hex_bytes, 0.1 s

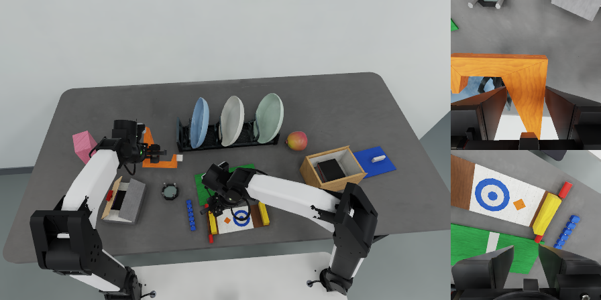R -14 785 310, -20 96 18, -86 -9 -51, 33. L -261 745 473, 9 87 48, -100 8 5, 46. Camera 878, 0 83 55, 100 1 0

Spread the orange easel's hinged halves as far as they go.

83171774E7937297139CD83C7137F58466F983EA58
